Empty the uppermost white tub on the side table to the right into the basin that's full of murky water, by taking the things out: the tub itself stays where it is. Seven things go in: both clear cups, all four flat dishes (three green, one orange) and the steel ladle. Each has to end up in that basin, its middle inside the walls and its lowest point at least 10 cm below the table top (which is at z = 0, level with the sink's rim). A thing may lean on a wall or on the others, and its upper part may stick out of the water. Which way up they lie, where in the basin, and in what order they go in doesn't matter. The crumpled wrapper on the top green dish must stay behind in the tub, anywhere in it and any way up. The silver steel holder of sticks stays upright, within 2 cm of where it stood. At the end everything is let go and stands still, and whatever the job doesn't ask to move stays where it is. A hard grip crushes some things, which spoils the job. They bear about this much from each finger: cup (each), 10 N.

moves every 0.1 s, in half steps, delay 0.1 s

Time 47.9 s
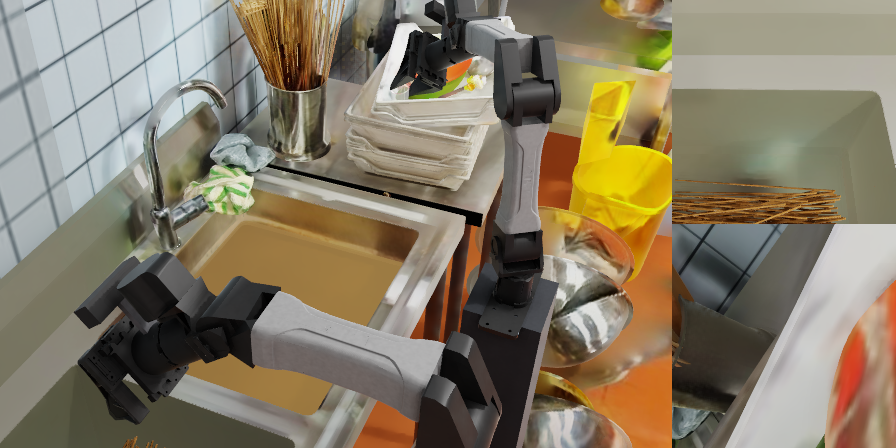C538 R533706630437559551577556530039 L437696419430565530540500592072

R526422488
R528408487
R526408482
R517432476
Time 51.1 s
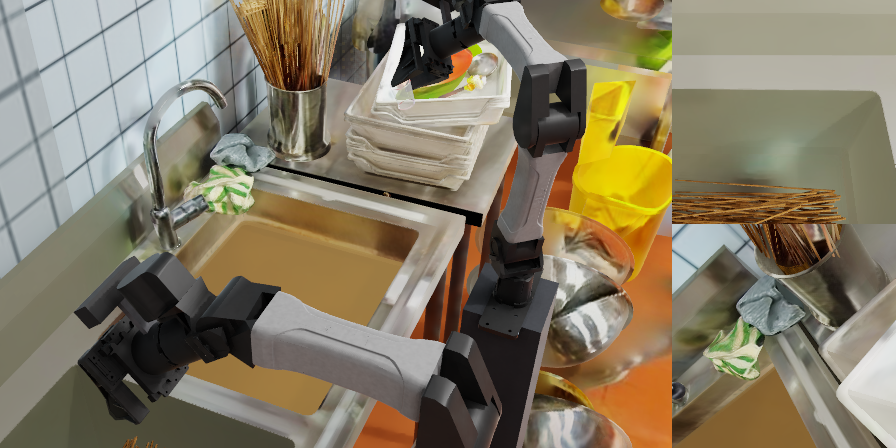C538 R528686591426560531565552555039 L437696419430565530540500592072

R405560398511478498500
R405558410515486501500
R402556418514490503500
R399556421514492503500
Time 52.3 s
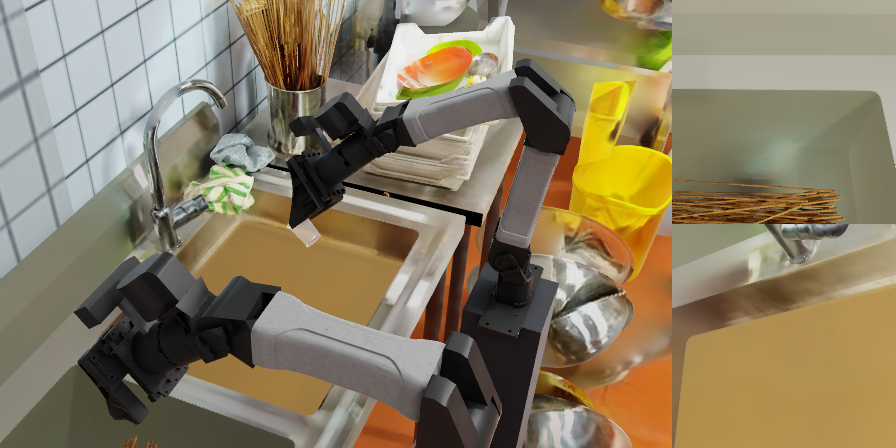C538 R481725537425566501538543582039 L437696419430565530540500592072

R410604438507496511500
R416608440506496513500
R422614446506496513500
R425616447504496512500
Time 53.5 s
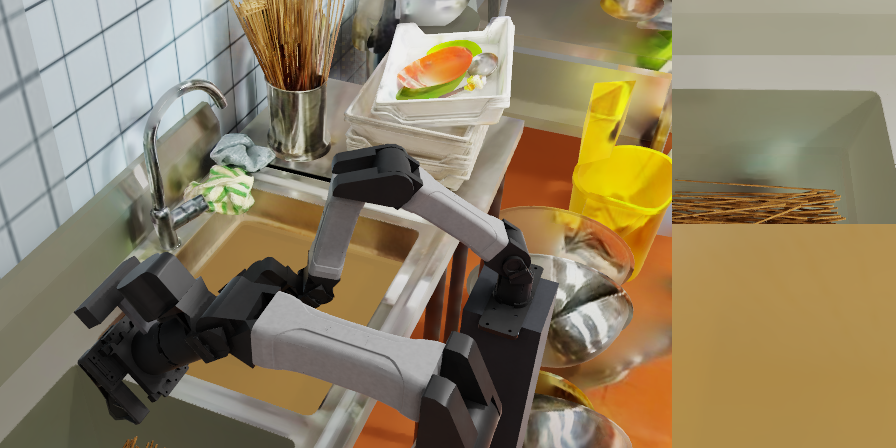C538 R454793511428568490524538589039 L437696419430565530540500592072

R457552472502498511500
R463546474502498511500
R472538477501498509500
R477534481502500507500
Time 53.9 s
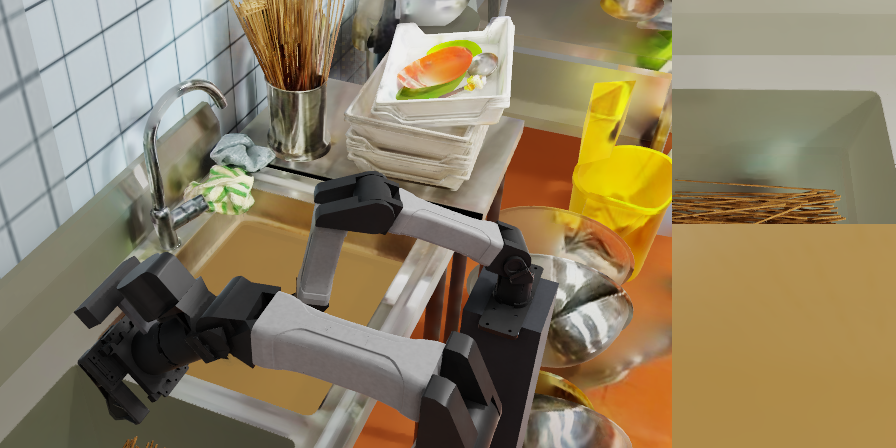C538 R448804507426566489521539590039 L437696419430565530540500592072

R484524486
R486514486
R490504488
R491500490
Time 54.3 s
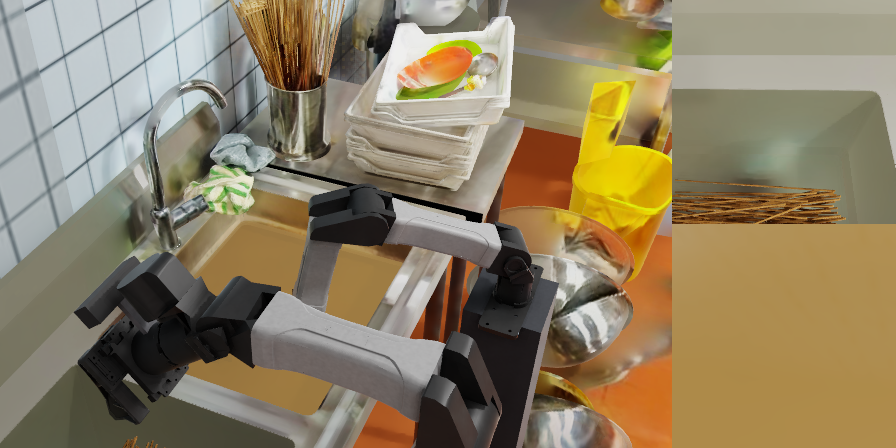C538 R446808506426566488520539590039 L437696419430565530540500592072

R493498491
R494498494
R496500492
R496500492
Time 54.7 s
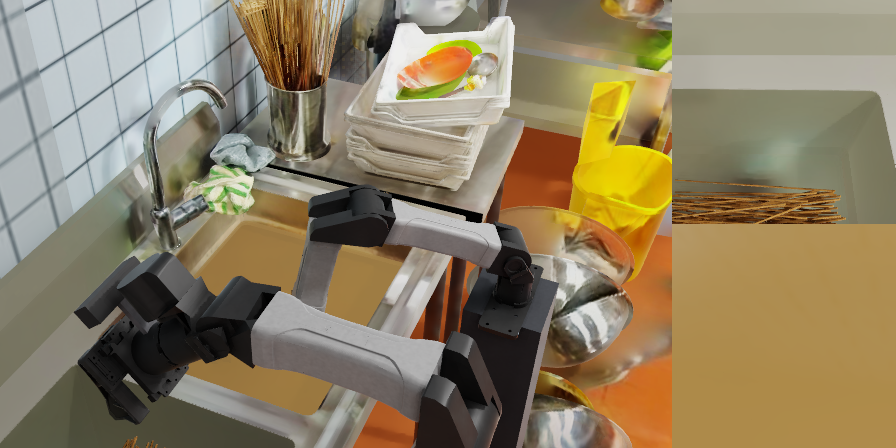C538 R446808505425565488520539590039 L437696419430565530540500592072

R498500493
hold
hold
hold
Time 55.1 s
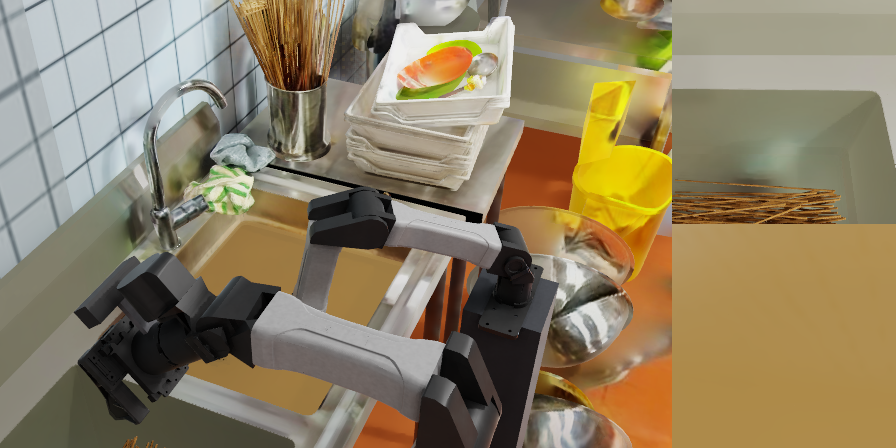C538 R445808504424564489519538590039 L437696419430565530540500592072

hold
hold
hold
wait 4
R504502501501498498514
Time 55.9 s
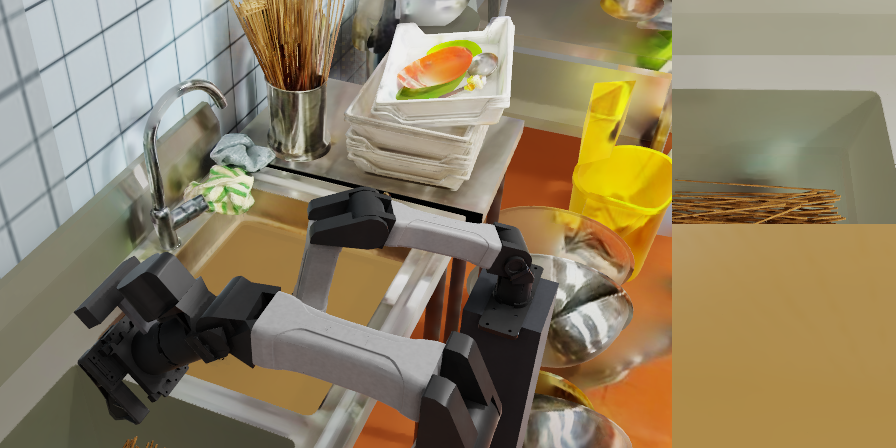C538 R445808504424564489520539590039 L437696419430565530540500592072

R502502501501498498514
R502502501501498498508
hold
hold
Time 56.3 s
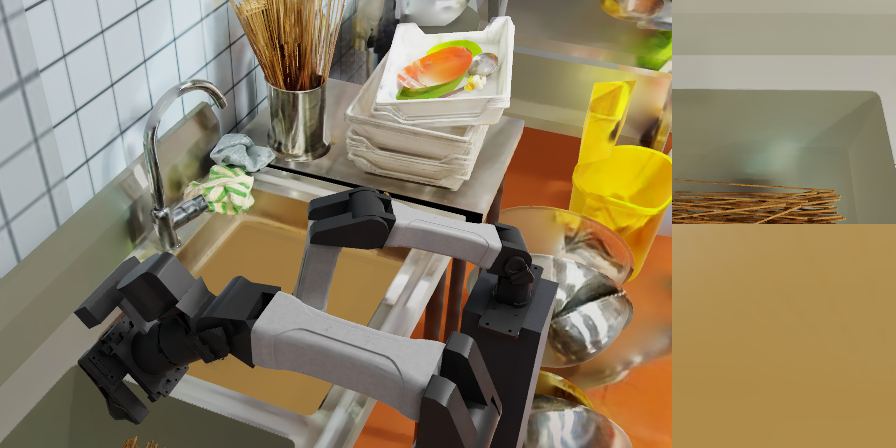C538 R445808504424564489520539590053 L437696419430565530540500592072

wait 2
R513482505
R522464510
R537424520500504500500
R530374528500510506500
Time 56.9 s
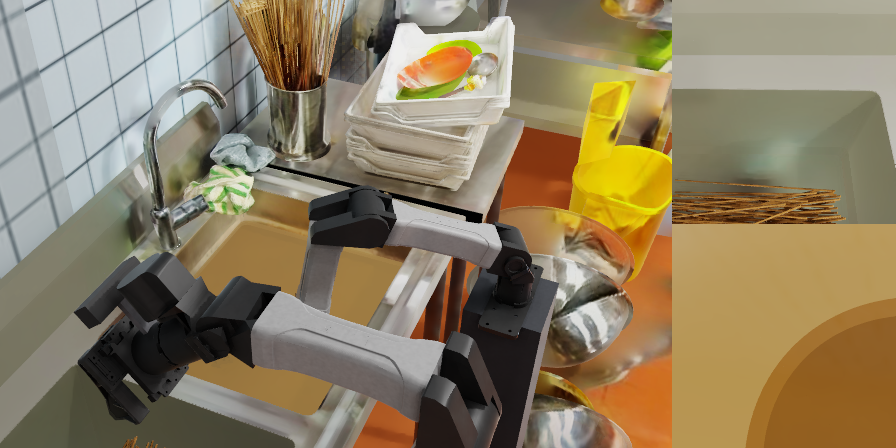C538 R451810505427568490522537590053 L437696419430565530540500592072

R513324541500520513500
R500300553498530516500
R505300562497536514500
R525316566497540508500
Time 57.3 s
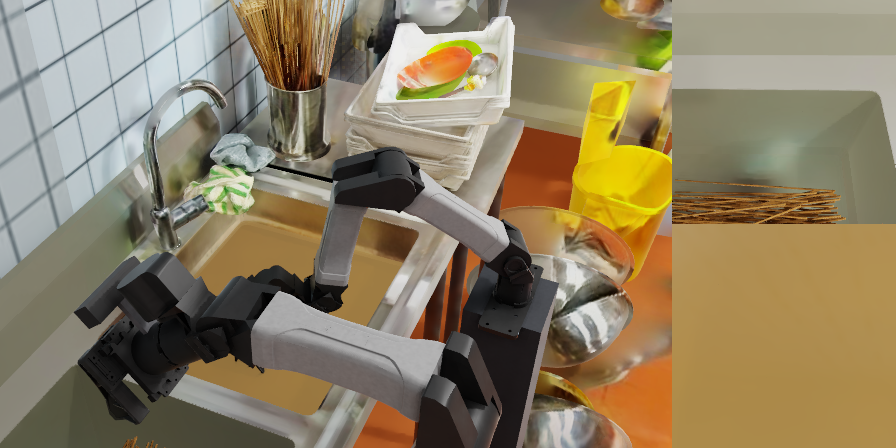C538 R457787510426567495527537589053 L437696419430565530540500592072

R545336569498542499500
R560350570498542495500
R572360573497544490500
R581366576497546490500
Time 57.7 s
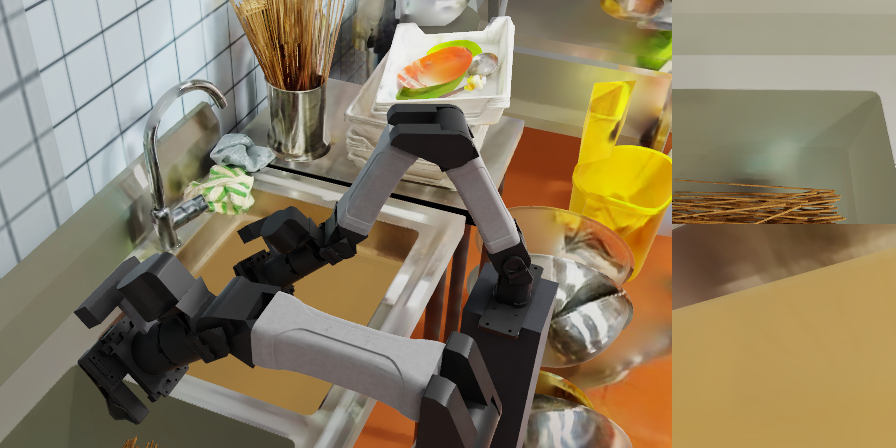C538 R461759519423563508541539582053 L437696419430565530540500592072

R594374581498548489500
R607384581497550486500
R618396585497552484500
R626402586495554483500
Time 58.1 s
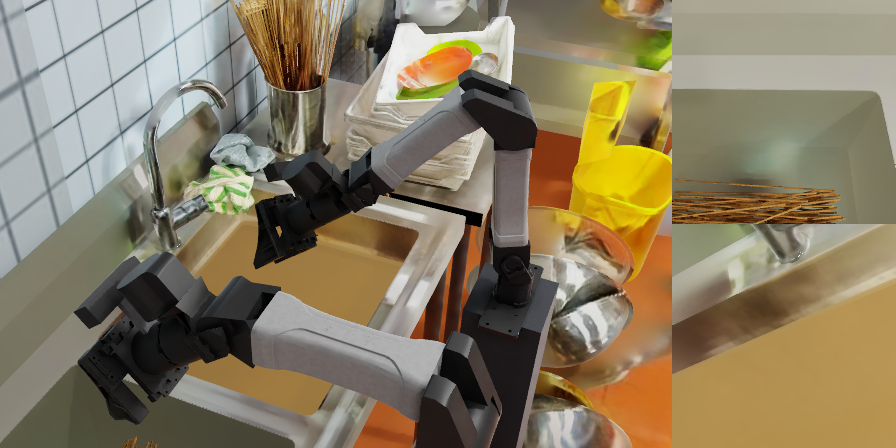C538 R471735530426563524557540571053 L437696419430565530540500592072

R629406589497556484500
R629400589496556488500
R631400590497556490500
R636402590497556490500
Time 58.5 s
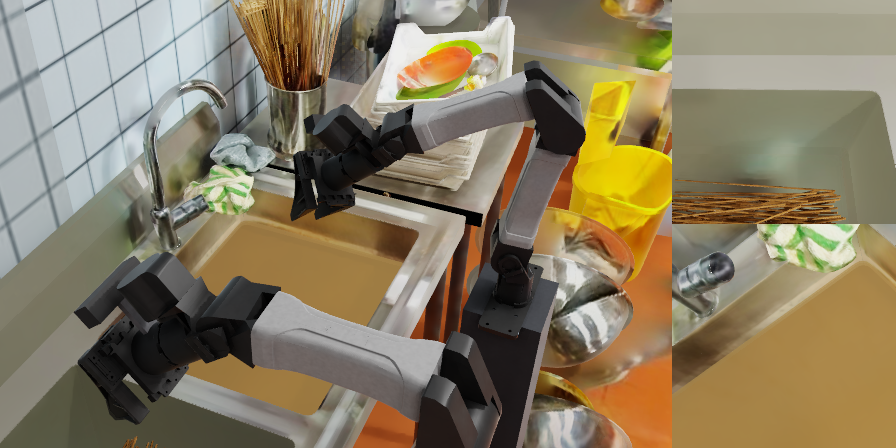C538 R488719544438567541576537553053 L437696419430565530540500592072

R638408588497556490500
R641412585497556490500
R642416583497556490500
R643418581497556490500
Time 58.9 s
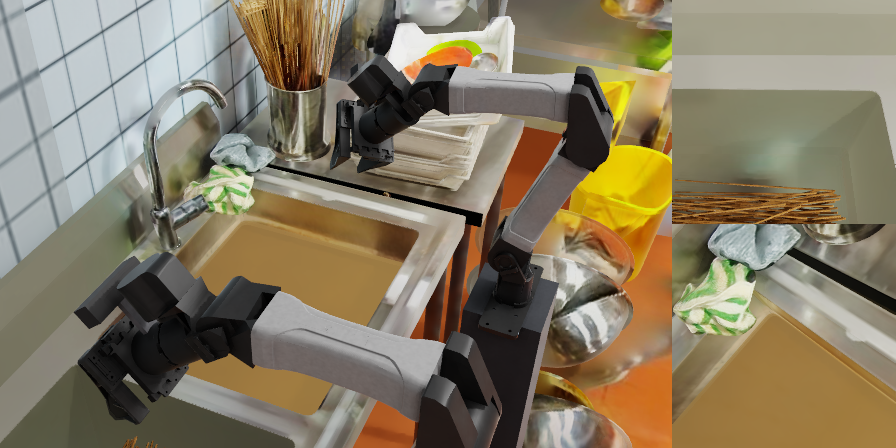C538 R507704559454569556589536529053 L437696419430565530540500592072

R641422585496556492500
R641426587498556493500
R637436592498556493500
R630442592496554492500
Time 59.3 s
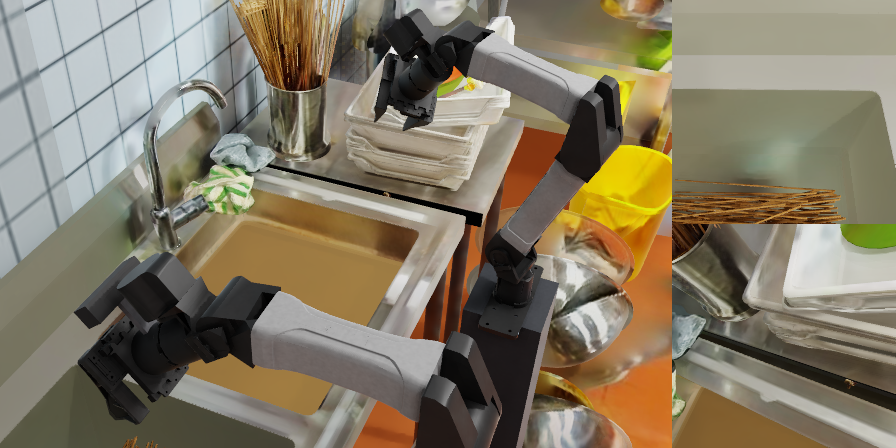C538 R528691576476570567594534498053 L437696419430565530540500592072

R621458601495554492500
R615470605495554492500
R599482597496548494500
R586486591498544495500
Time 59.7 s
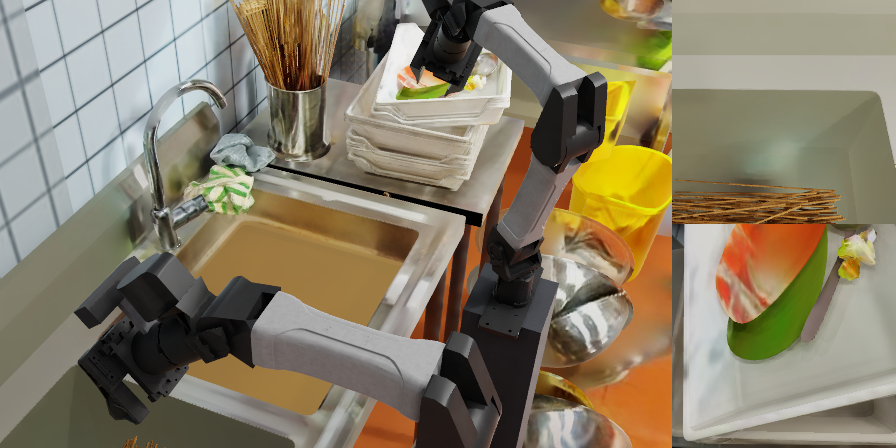C538 R548684596502572569589530466053 L437696419430565530540500592072

R564488570501536496500
R550486556503530497500
R530486528505518498500
R521482514506512500500
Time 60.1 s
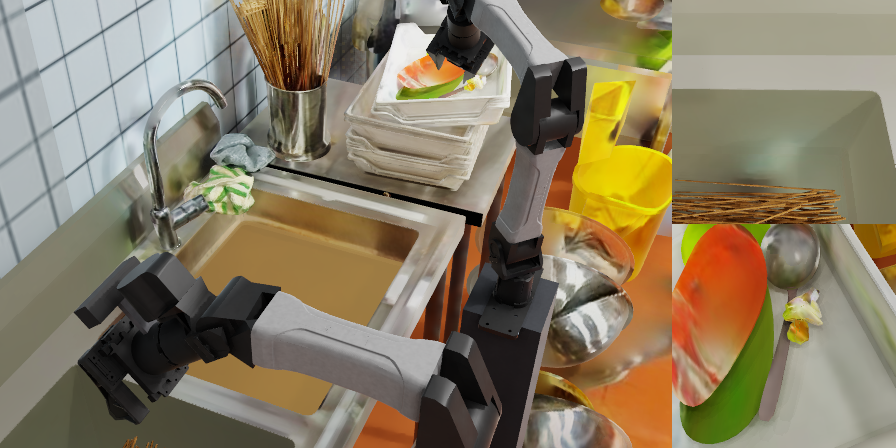C538 R557685608517574566583526450053 L437696419430565530540500592072

R512482502506508502500
R510482502506506502500
R510484502506506502500
R508486501506506502500
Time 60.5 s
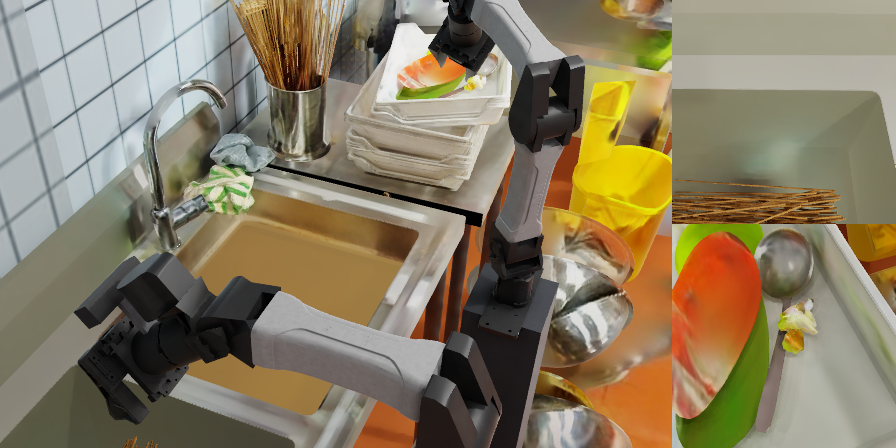C538 R558684609518573566582526449053 L437696419430565530540500592072

R506486500506506502500
R504488499
R504490499
R503492499
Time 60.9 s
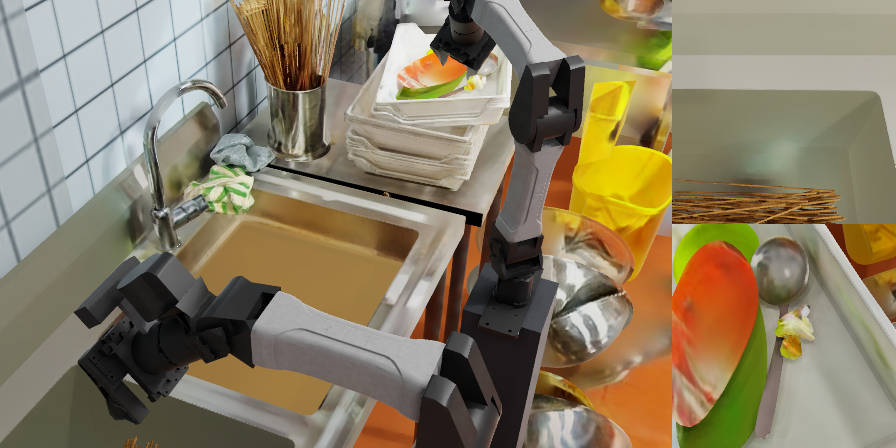C538 R559683609519573566580527447053 L437696419430565530540500592072

R501494498
R501494498
R499494497
R499496497
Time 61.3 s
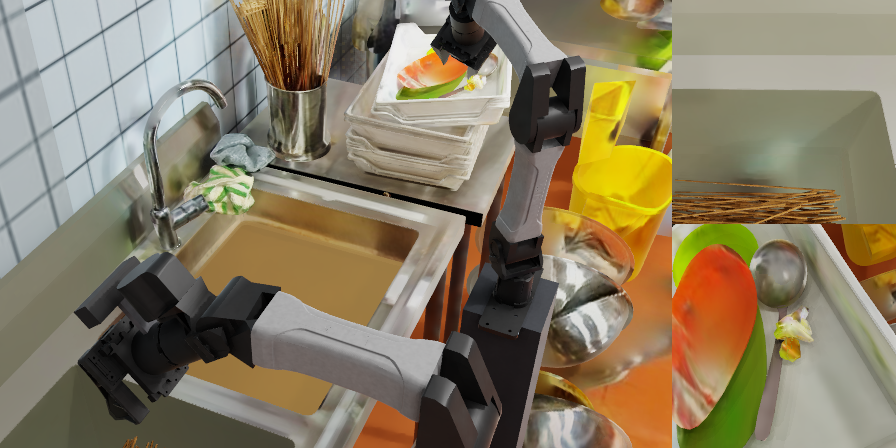C538 R559683609520572566580527447053 L437696419430565530540500592072

hold
hold
hold
R501508515496502494476
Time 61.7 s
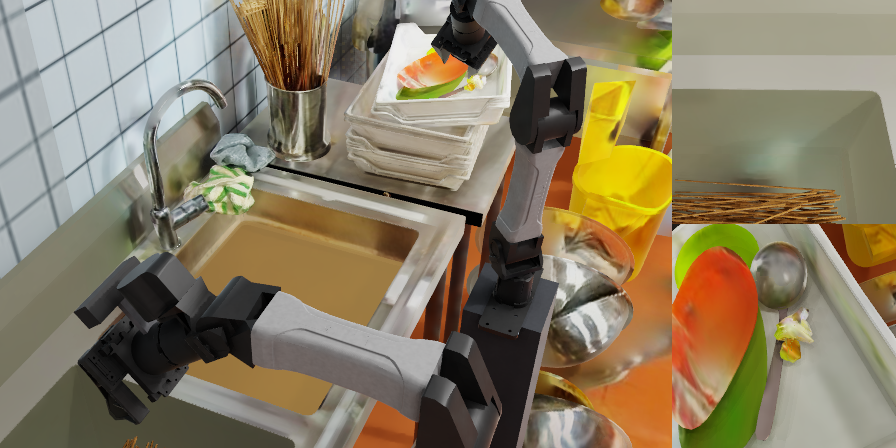C538 R559682609519572567580528447053 L437696419430565530540500592072

R502516530493506489476
R503532561489512479489
R506556583481518470509
R510572591476522466500
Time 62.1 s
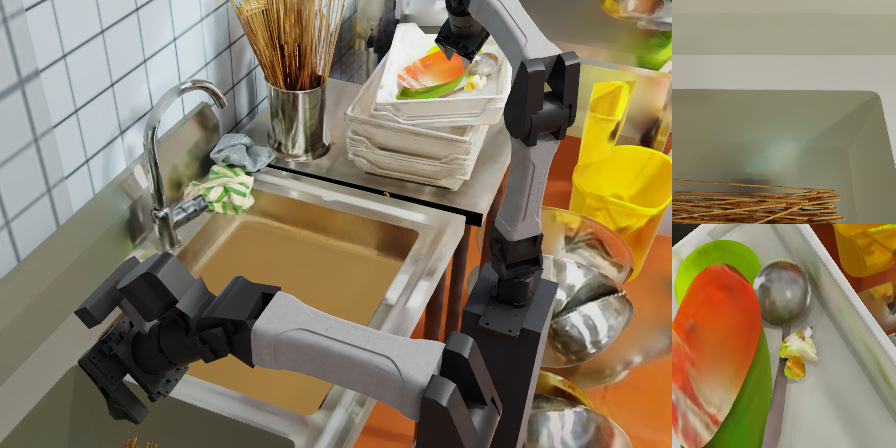C538 R560682615525571566579524444030 L437696419430565530540500592072

R514578586477524464500
R515576559481520470500
R514572537487514476500
R512566515491508484500
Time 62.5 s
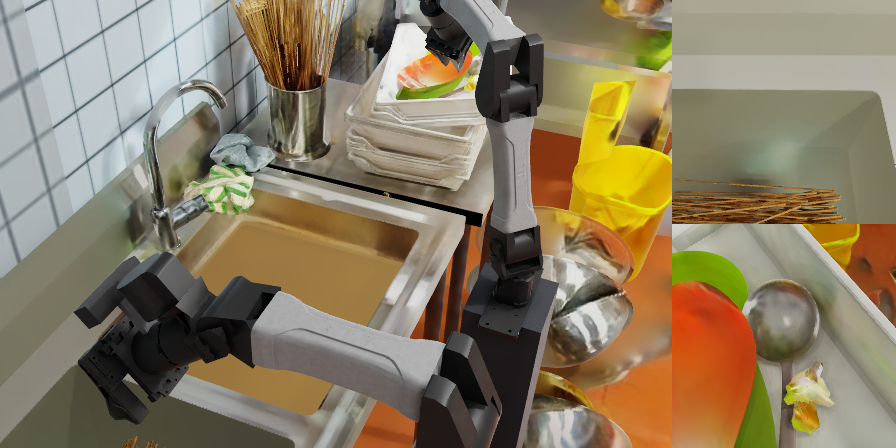C538 R561693629542572555575507434029 L437696419430565530540500592072

R505564508493504491500
R499566508496502494500
R496558511
R496546511
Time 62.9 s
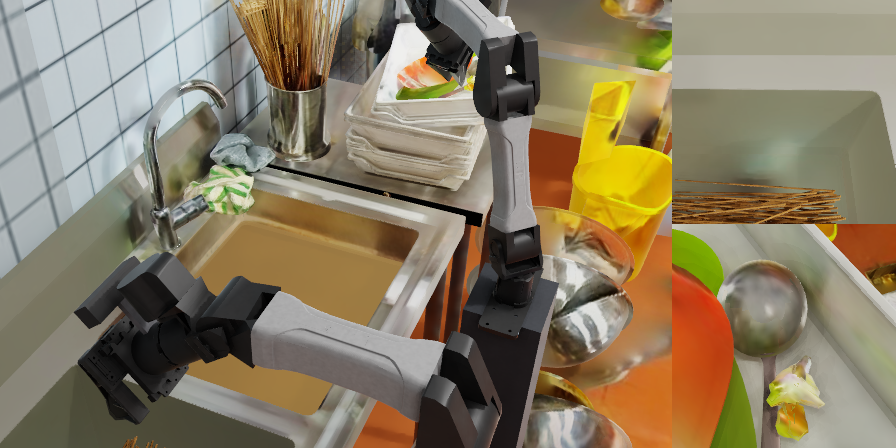C538 R562701629548572551573499432029 L437696419430565530540500592072

R493532512
R494522511
R495514509
R496508505
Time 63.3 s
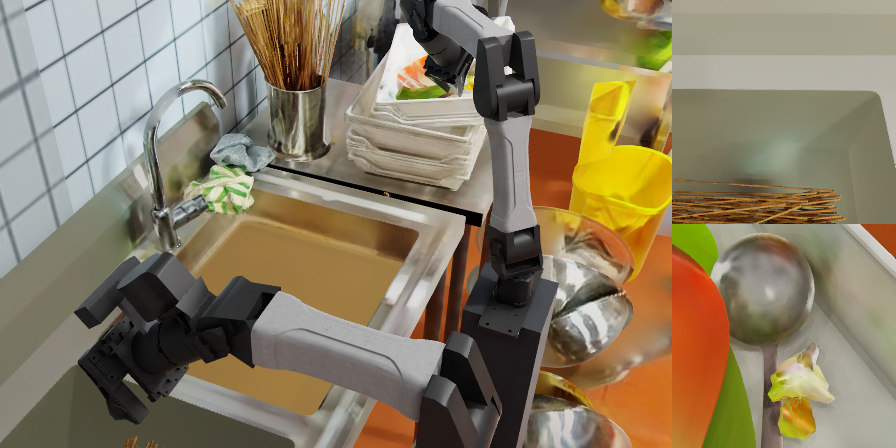C538 R562707630548572550573498432029 L437696419430565530540500592072

R497504503
R497506503
R497506501
R498506499
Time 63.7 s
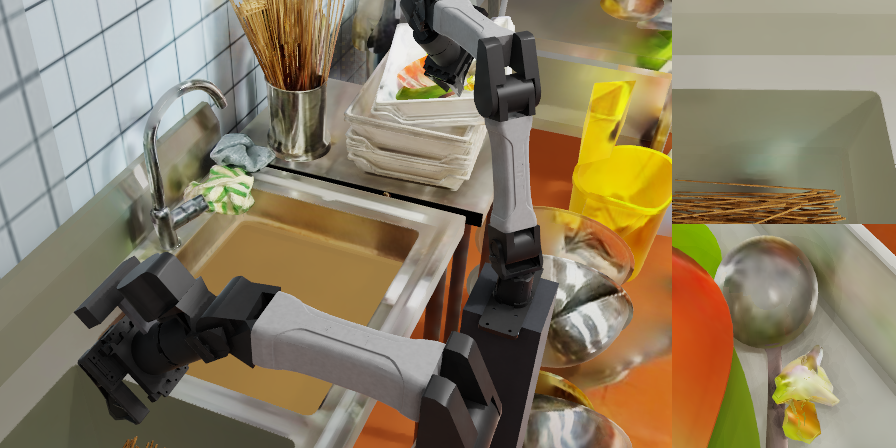C538 R562707630548571551573500432029 L437696419430565530540500592072

R498506499
R498504499
R496504499
R498504499
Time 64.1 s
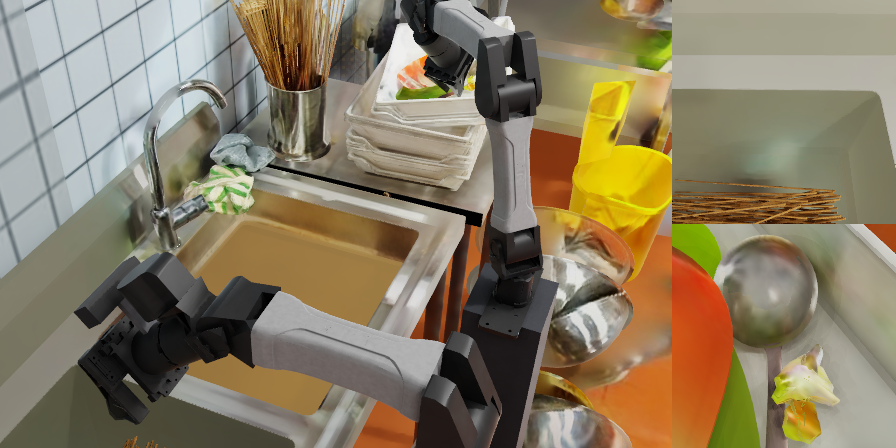C538 R562708630548571552573501432029 L437696419430565530540500592072

hold
R498502499
R498502499
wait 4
R498502499497500501471
R498502499497500501471
R499502497498500499484
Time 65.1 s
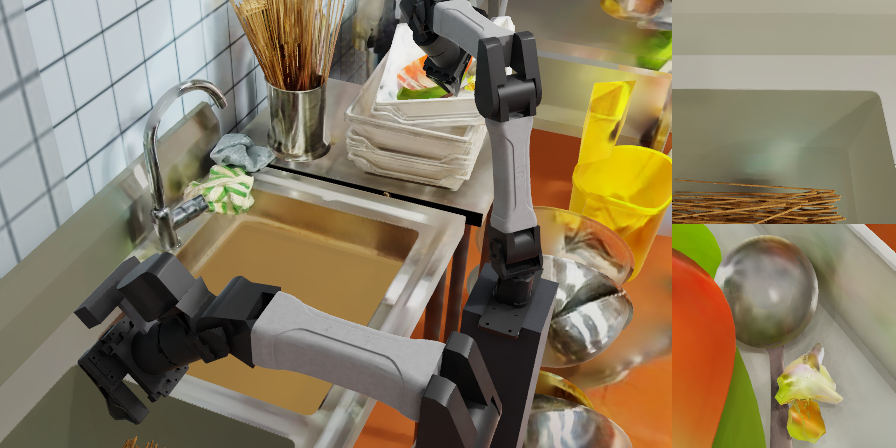C538 R562708630548570552573501432014 L437696419430565530540500592072

R501502498498500499488
R501502498498500499488
R501502498498500499488
R499490491501500504490
R500478483504500508490
R495466483514500520490
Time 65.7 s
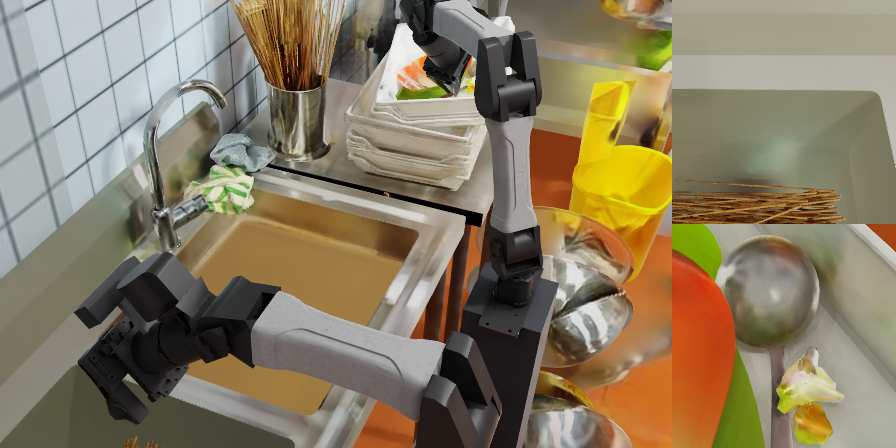C538 R562707630548570552573501432013 L437696419430565530540500592072

R490454486523498530490
R486446497536498543490
R479438518547500551490
R478444530549500552490
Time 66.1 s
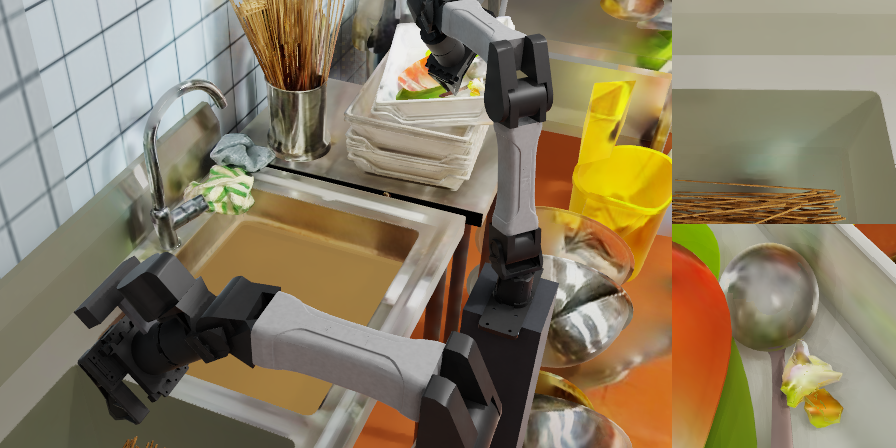C538 R561704626539572557573514433013 L437696419430565530540500592072

R477448541548500549490
R477454541541500540490
R477456539536498534490
R482460532529498525490
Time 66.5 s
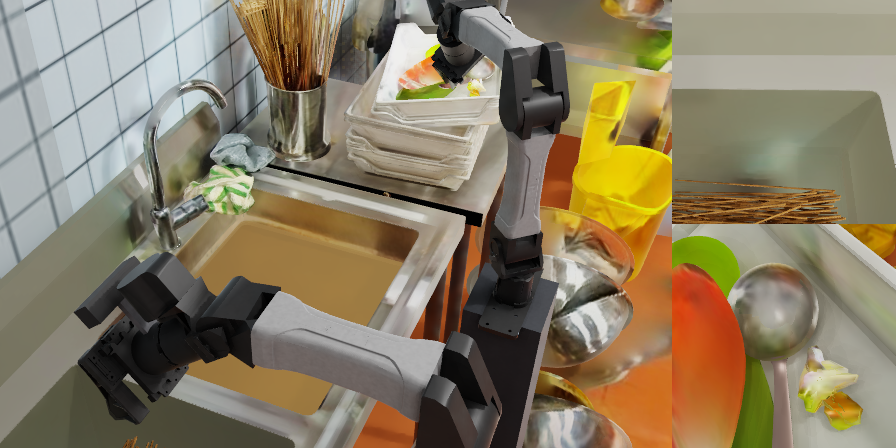C538 R559700627526569567567537436013 L437696419430565530540500592072

R489466526524500517490
R493468521519500511490
R496472518516500508490
R499474515514500507490
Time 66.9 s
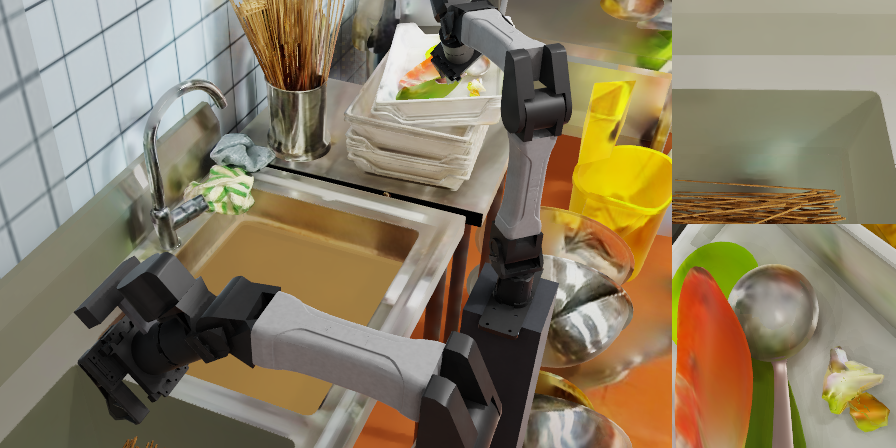C538 R558699629522567571565544438013 L437696419430565530540500592072

R500474513514500507490
R500476511512500507490
R501482509509500503490
R502490507
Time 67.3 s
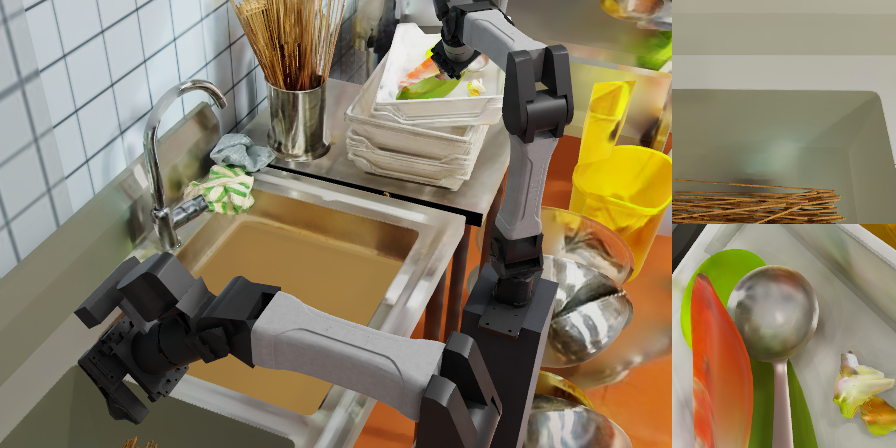C538 R557696630520564574564549440013 L437696419430565530540500592072

R501498503
R502504501
R501506498
R501506498
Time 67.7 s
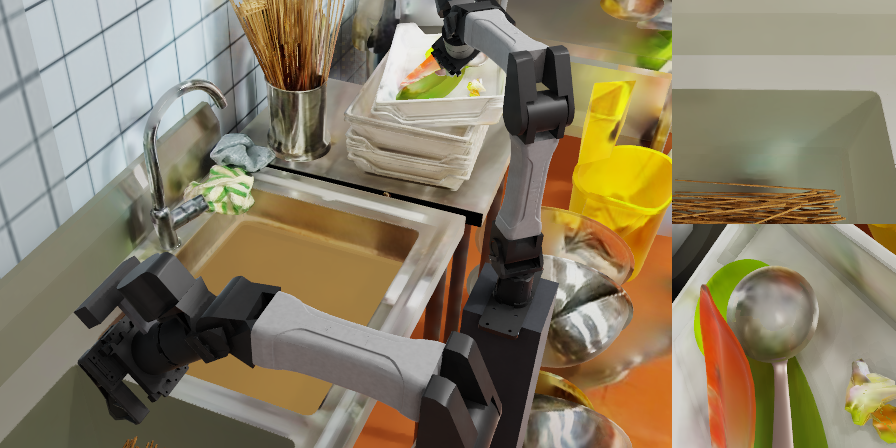C538 R557695631520562576563551442013 L437696419430565530540500592072

R501506498
R501506498
R501506498
R501506498
R501506498
R501504498
R517500483493500495490
R532496469491500490490
R532478441488500487490
R523454419488500485490
R481438393493494489490
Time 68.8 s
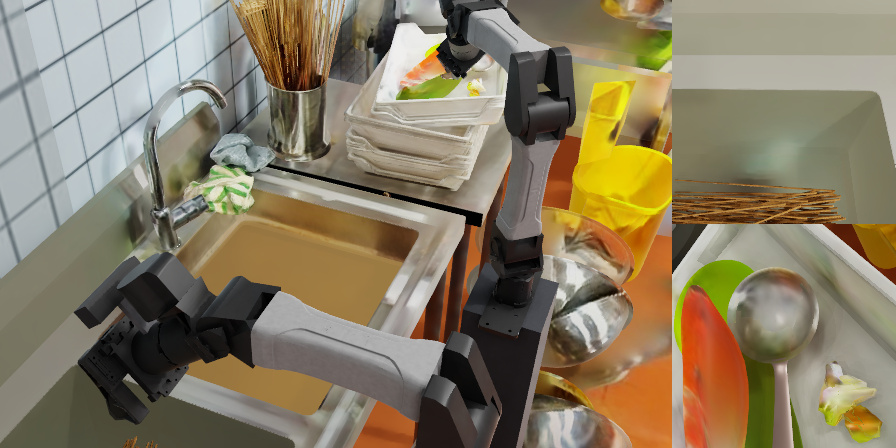C538 R560695627522566572564546439012 L437696419430565530540500592072

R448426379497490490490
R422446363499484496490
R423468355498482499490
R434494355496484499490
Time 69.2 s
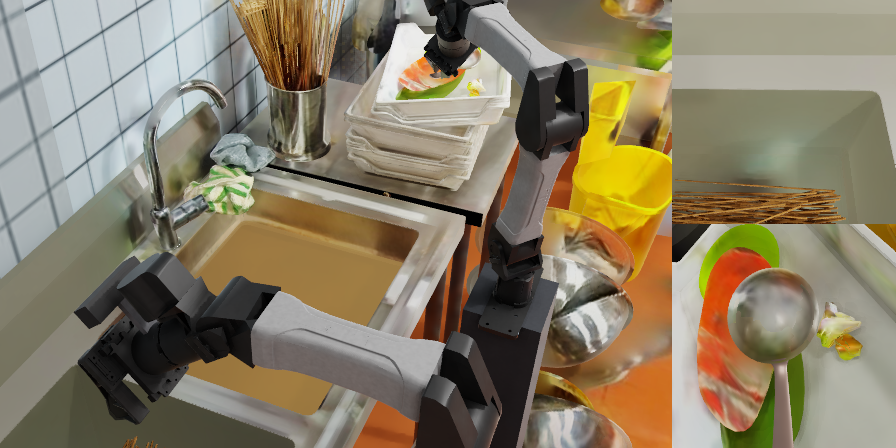C538 R549686609515565574572544446012 L437696419430565530540500592072

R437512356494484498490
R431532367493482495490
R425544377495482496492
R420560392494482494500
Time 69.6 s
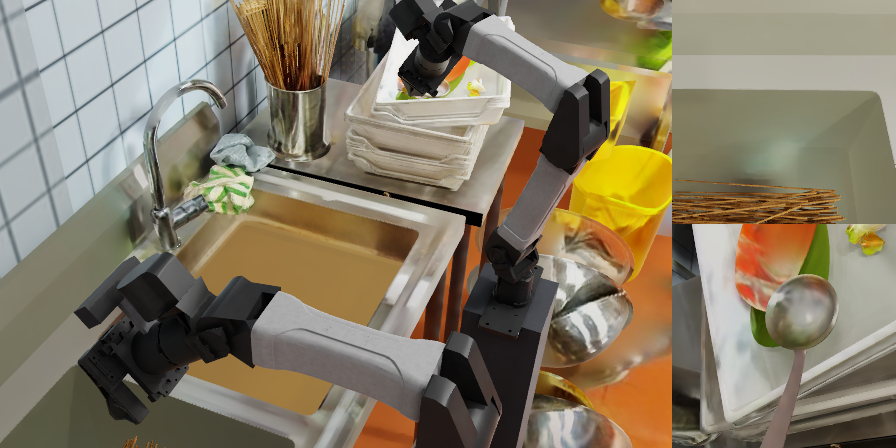C538 R534685586501566575580545460000 L437696419430565530540500592072

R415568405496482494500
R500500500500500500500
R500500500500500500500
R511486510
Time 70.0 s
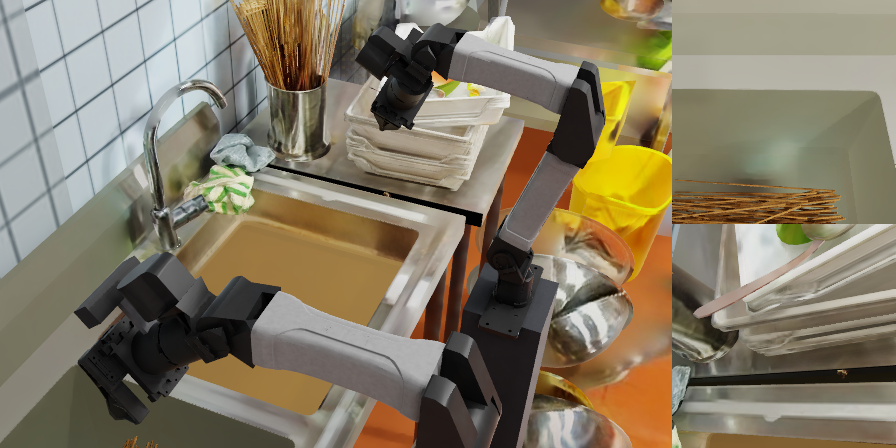C538 R524693574494568573584542467000 L437696419430565530540500592072

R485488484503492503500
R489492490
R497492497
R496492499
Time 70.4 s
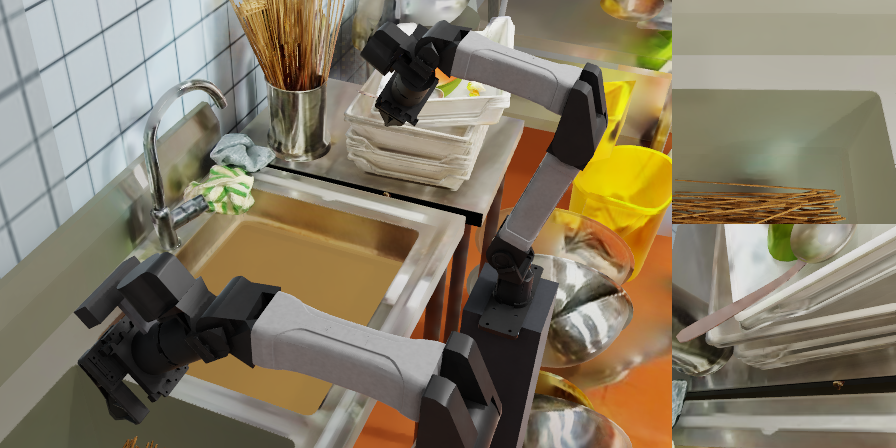C538 R524692574494568573584543467000 L437696419430565530540500592072

R495492502505494493530
R495494509508490484530
R493496521512480466524
R490498535517474453500
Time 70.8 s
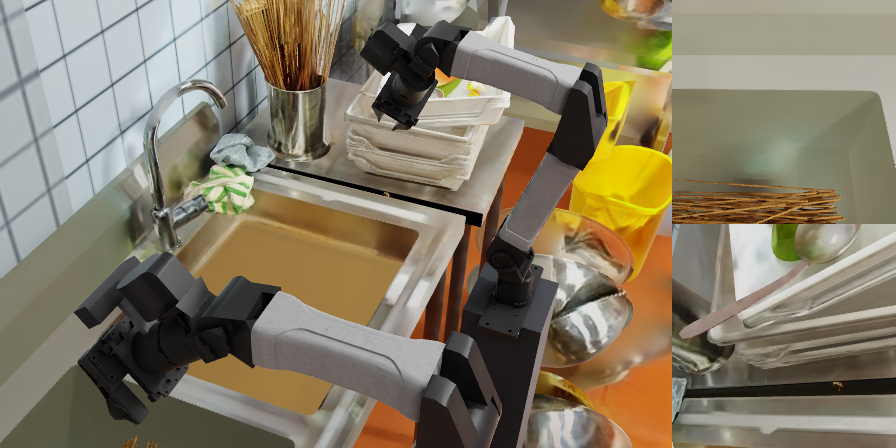C538 R524692574494567574587540470029 L437696419430565530540500592072

R486500544522466438500
R487500548526462429500
R488496551530458424500
R487492553530456422500
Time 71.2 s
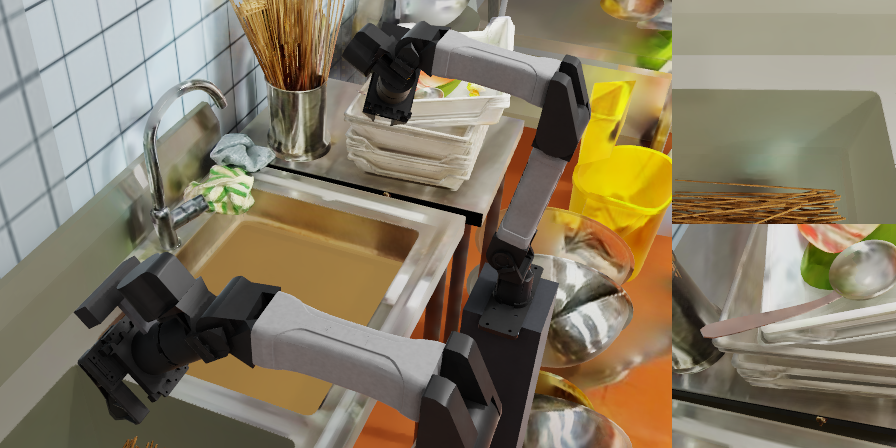C538 R522693579500562578598516488030 L437696419430565530540500592072

R489490553530456422500
R488492555531456420500
R489498553530456417500
R489504553529456413500
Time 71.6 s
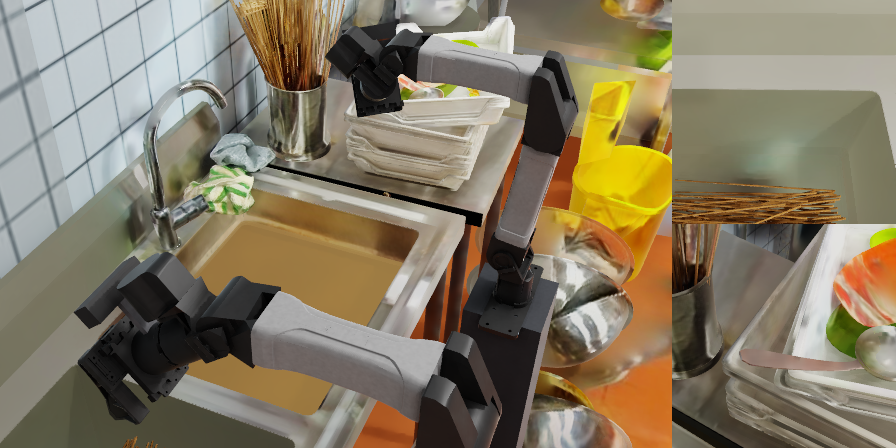C538 R520692586501550586598481510030 L437696419430565530540500592072

R485504554529456413500
R482502555531456413500
R480498555531458415500
R480496555532458418500
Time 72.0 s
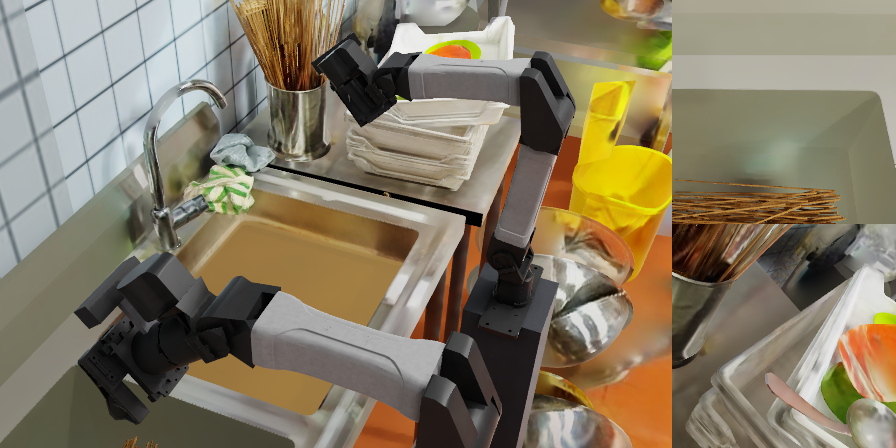C538 R519695593498539592578443526030 L437696419430565530540500592072

R479494563528464427500
R479496569525468437500
R481500576518478456500
R480508578512484472500
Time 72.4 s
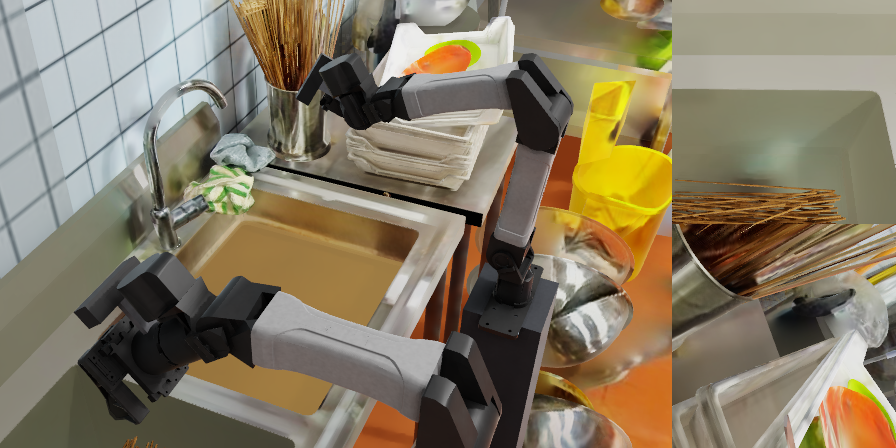C538 R516695601493529595549418529030 L437696419430565530540500592072

R482510562506490483500
R483514547503492491500
R484510526500492494500
R488506517501494496500
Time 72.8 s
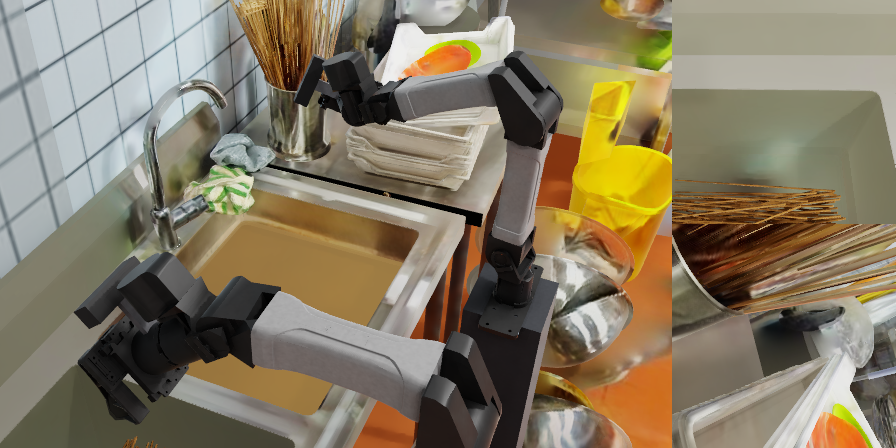C538 R515696609491526596541413528030 L437696419430565530540500592072

R490506509
R493508508
R495510509
R497512508
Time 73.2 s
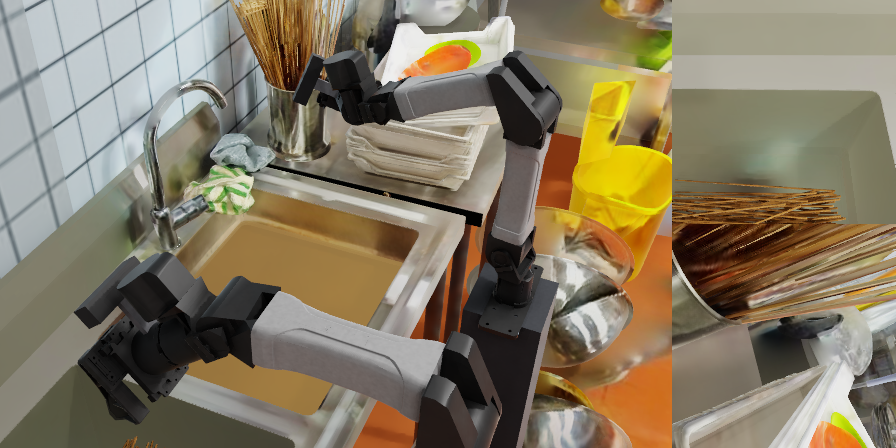C538 R514695610490525596541413527030 L437696419430565530540500592072

R497512508
R501508504
R499504502
hold
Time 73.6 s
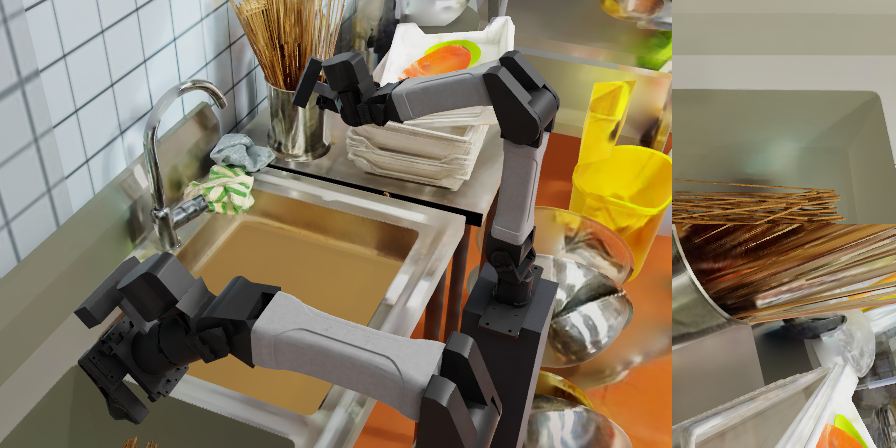C538 R514697611489526596539412528030 L437696419430565530540500592072

hold
R500500500500500500470
R500500500500500500470
R500500500498500499484
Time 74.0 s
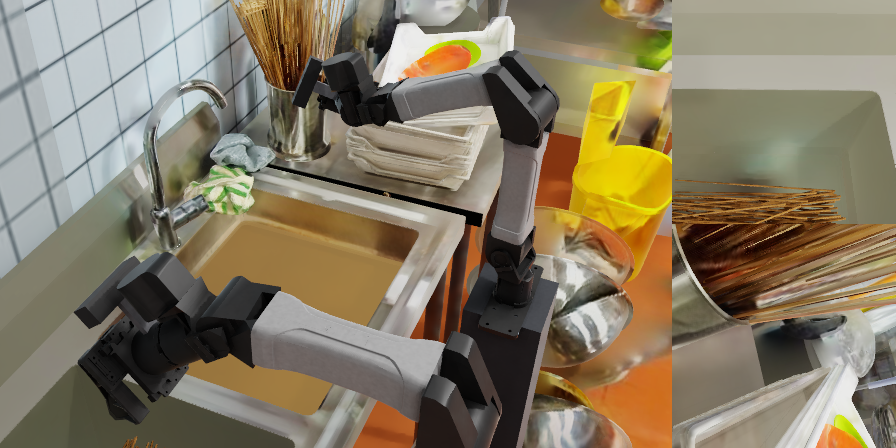C538 R514697611489526596539412528009 L437696419430565530540500592072

hold
hold
hold
R503480499
R503462499
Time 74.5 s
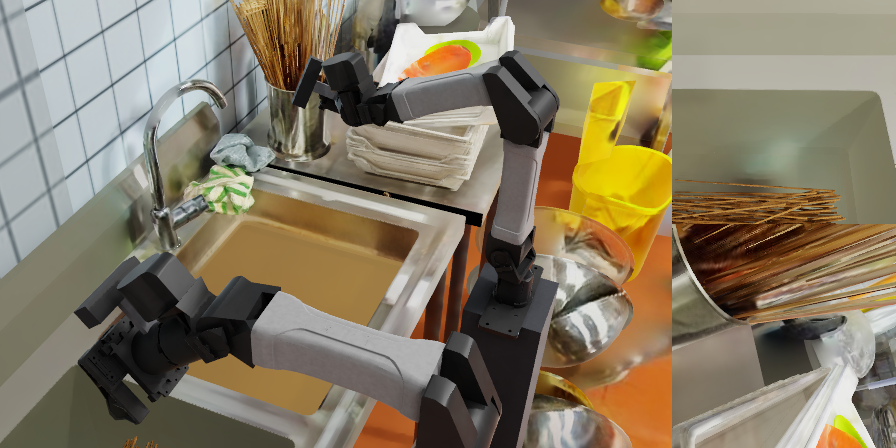C538 R514697611489526596539412528001 L437696419430565530540500592072

R505428498
R510404497
R513408494
R518424492
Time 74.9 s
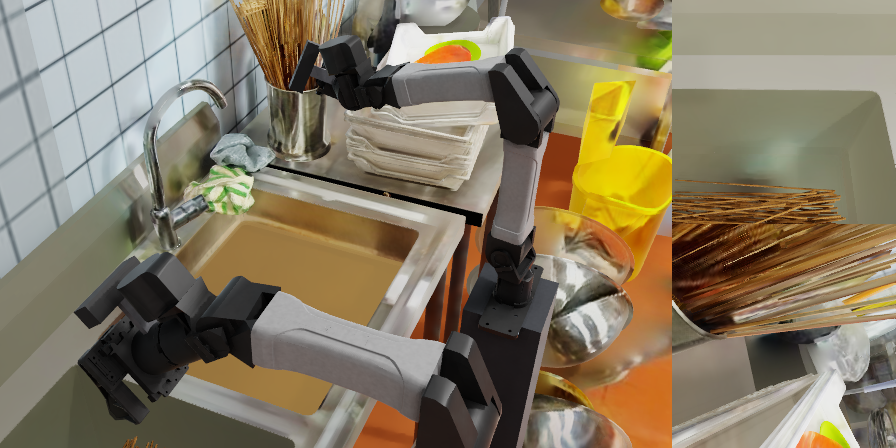C538 R512688611489527596539413529001 L437696419430565530540500592072

R520456490
R519476490
R516484491
R513482492
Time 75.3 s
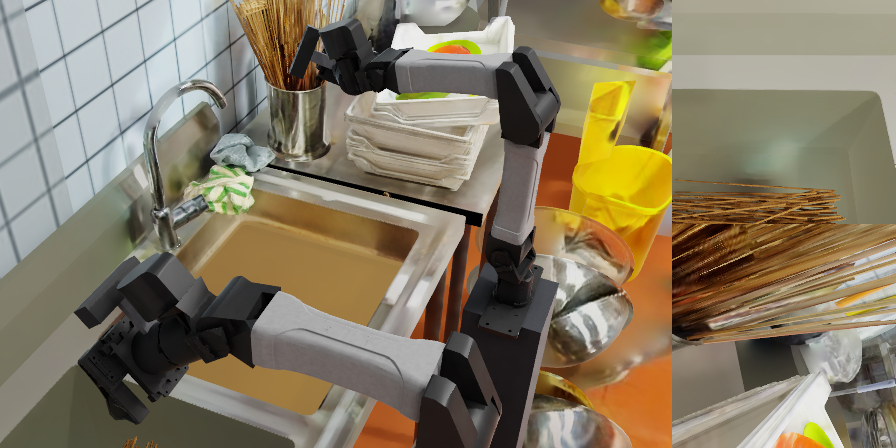C538 R513683611489528595538412530001 L437696419430565530540500592072

R513478494
R511476493504502506499
R510478495504502506499
R508480496504502506499
